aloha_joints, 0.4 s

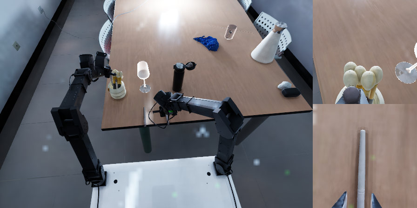R joints 42 104 72 -38 16 37, 326 -67 60, 41 1 -91, 5 -100 1, 24. L joints 0 110 101 -29 21 15, 541 248 221, 73 -36 -58, -42 -91 2, 10. Camera -179 22 881, 57 -3 -82, -8 -100 -2
[-0.004, 1.921, 1.767, -0.502, 0.361, 0.267, 0.11, 0.741, 1.813, 1.251, -0.663, 0.282, 0.650, 0.27]

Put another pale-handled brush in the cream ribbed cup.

[0.000, 1.914, 1.694, -0.435, 0.359, 0.267, 0.00, 0.731, 1.834, 1.244, -0.634, 0.280, 0.641, 0.28]
